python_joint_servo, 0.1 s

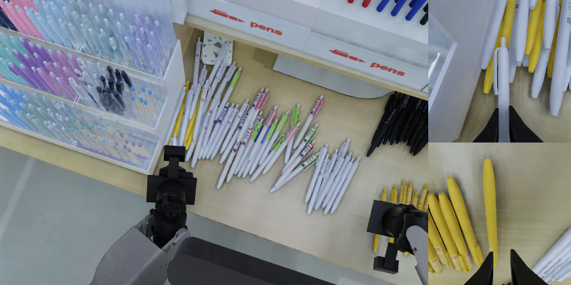R joints -3 -65 39 125 70 40 59, 377 -250 48, 23 7 -97, -11 99 5, 17. L joints -35 14 -15 -128 32 40 -50, 331 212 19, 62 25 -74, 27 -96 -10, 10. Camera 154 53 1193, 22 7 -97, 32 -95 0
right.servo_j([-0.059, -1.141, 0.679, 2.179, 1.228, 0.698, 1.028])
right.gripper.move(0.017)
left.servo_j([-0.606, 0.247, -0.268, -2.226, 0.566, 0.694, -0.867])
left.gripper.move(0.010)

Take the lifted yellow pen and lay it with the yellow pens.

right.servo_j([-0.118, -1.064, 0.760, 2.221, 1.206, 0.638, 1.088])
right.gripper.move(0.016)
left.servo_j([-0.665, 0.174, -0.258, -2.245, 0.470, 0.694, -0.815])
left.gripper.move(0.004)
